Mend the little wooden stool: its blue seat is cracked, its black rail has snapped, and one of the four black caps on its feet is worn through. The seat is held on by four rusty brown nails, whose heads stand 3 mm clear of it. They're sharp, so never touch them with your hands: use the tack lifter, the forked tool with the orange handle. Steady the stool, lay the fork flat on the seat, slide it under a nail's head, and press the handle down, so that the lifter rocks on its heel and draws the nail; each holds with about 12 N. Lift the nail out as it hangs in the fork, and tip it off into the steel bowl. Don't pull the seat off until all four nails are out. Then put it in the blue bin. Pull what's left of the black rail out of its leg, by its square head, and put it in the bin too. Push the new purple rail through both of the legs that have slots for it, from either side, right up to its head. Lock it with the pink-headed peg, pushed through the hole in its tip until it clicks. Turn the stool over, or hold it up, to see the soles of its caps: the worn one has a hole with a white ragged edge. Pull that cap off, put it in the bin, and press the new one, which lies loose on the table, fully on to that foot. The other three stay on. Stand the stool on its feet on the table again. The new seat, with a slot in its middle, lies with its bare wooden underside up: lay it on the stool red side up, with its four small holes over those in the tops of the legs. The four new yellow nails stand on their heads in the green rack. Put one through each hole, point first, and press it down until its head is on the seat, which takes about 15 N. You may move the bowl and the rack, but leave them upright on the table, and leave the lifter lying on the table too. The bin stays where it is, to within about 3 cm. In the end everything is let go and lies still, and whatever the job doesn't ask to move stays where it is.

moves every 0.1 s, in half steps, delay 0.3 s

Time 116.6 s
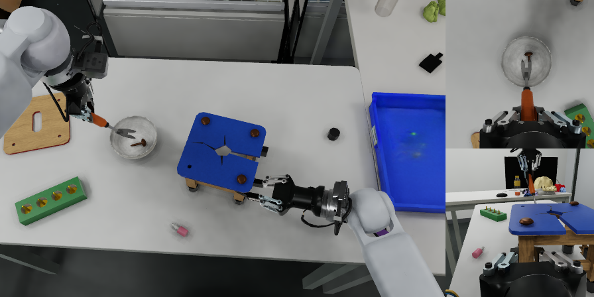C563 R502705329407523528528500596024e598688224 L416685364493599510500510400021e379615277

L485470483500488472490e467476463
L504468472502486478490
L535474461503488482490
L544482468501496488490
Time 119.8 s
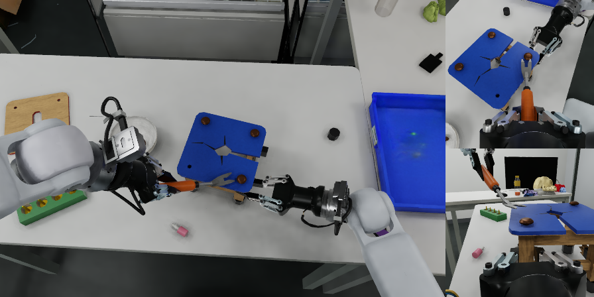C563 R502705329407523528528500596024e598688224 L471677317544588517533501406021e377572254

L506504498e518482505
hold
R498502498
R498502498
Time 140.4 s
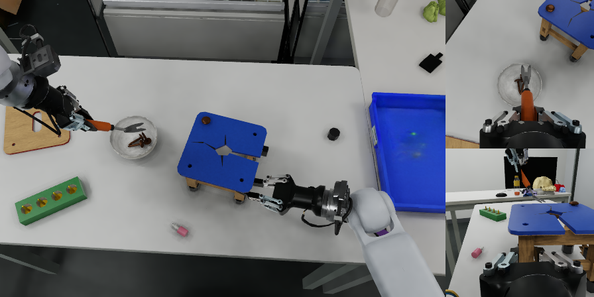C563 R502705329407523528529500596024e598688224 L423680355530594516541503409021e373588261

R496502496 L568494478505494486490
R496502496 L568492478505496486490
R496502496 L563494481505496488490
R496502496 L557498481505496490490e502488494
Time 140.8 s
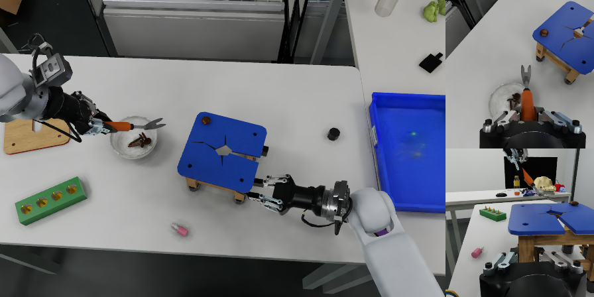C563 R502705329407523528529500596024e598688224 L436678353538589523546503411021e370589258

R496502496 L549498484505496492490e508476497
R496502496 L535500485503498494490
R496502496 L527500488
R496502496 L519508492500500496490
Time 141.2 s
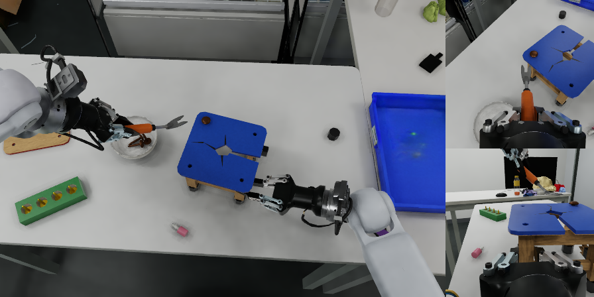C563 R502705329407523528529500596024e598688224 L448676350545584529550502414021e368590256

R496502496 L516512497e515476509
R496502496 L514514497500500500490e521470510
R496502496 L508514499502500502490
R496502496 L510516497
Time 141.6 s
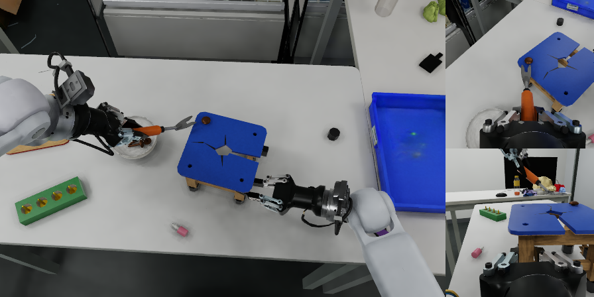C563 R502705329407523528529500596024e598688224 L453677349548582530551502414021e369589256

R496502496 L512516495e515484511
R496502496 L510512497500500498490e519476510
R496502496 L502506498
R496502496 L498504496
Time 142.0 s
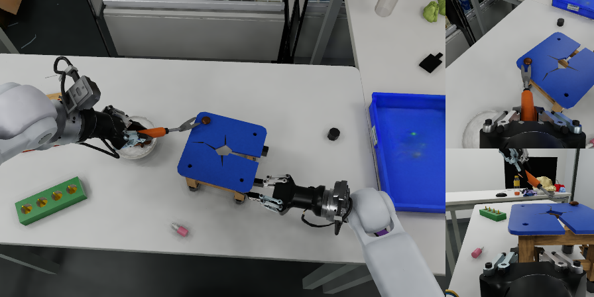C563 R502705329407523528529500596024e598688224 L454679349548582532552503414021e371586257

R496502496
R496502496
R496502496
R496502496
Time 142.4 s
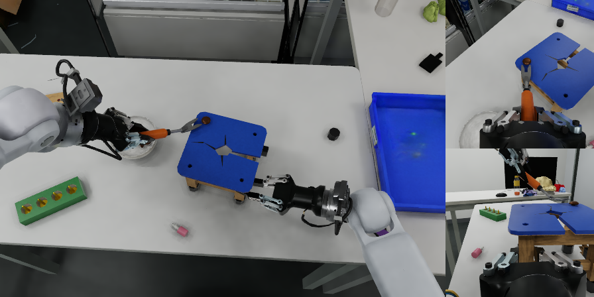C563 R502705329407523528529500596024e598688224 L455680349549581532552502414021e373583259

R496502496
R496502496
R496502496 L502508500496500502490
R496502496 L504516500
R496502496 L511512507
R496502496 L517506513498500500490e526482522
R496502496 L521504512e532478525
R496502496 L517504513
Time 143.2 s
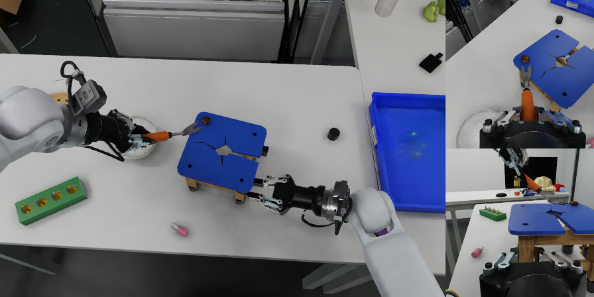C563 R502705329407523528529500596024e598688224 L456682348548582530552501414021e375582260

R496502496 L517506515
R496502496 L521506514
R496502496 L508514505507500487490
R496502496 L496522496514500477490
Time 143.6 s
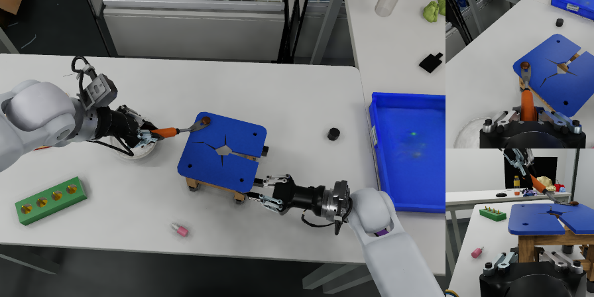C563 R502705329407523528529500596024e598688224 L460682350548583529552501414021e379580264

R496502494 L491524491516500471490
R496502494 L493524493516500473490
R496502494 L495524492516500471490
R496502494 L495524492516500471490
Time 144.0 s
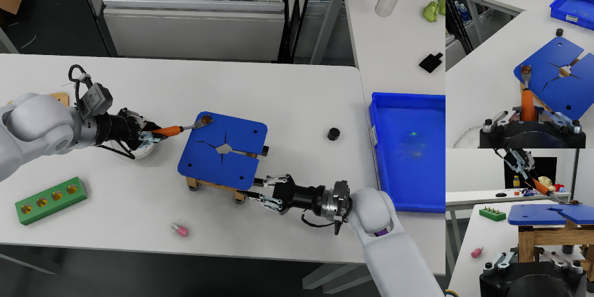C563 R502705329407523528529500596024e598688224 L461684352557575535552501414021e375586263

R496502494 L498522494516500471490
R496502494 L500522496516500473490
R498502496 L494514498509498485490
R498502496 L494500500
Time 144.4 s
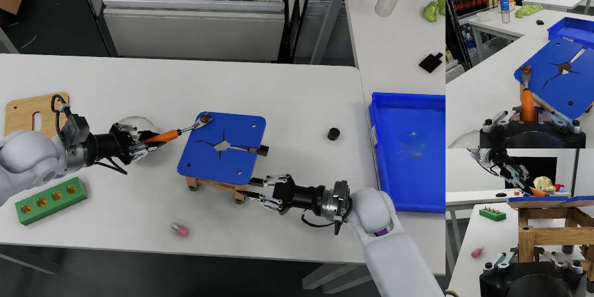C563 R502705329407523528529500596024e598688224 L460689351570556543552501414021e368596259

R498502496 L496474502
R498502496 L498454502
R498502496 L496452502e481502469
R498502496 L490462499e481506469
